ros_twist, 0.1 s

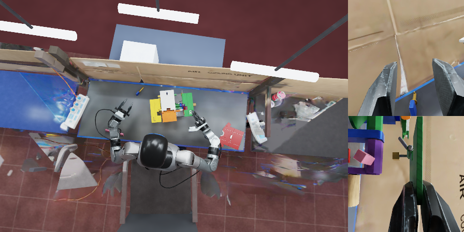R 271 -156 132, 72 69 0, -2 2 100, 4. L 267 232 156, 88 -44 19, -39 -89 -25, 32. Camera 55 -72 1270, 15 2 -99, 15 -99 0

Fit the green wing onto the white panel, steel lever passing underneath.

right_twist: {linear: {x: 0.000, y: 0.000, z: 0.000}, angular: {x: 0.00, y: 0.00, z: 0.00}}
right_gripper: {position: 0.000}
left_twist: {linear: {x: -0.014, y: 0.011, z: -0.007}, angular: {x: 0.20, y: 0.01, z: -0.11}}
left_gripper: {position: 0.032}
